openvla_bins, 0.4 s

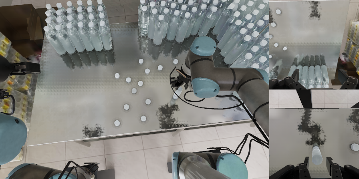R 231 -12 805, 2 42 91, -99 11 -3, 43. L -360 -59 535, -3 -5 100, -99 10 -3, 87. Camera 866, -2 -42 -91

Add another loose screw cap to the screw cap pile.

113 82 166 128 128 128 123 128 128 128 128 128 128 253
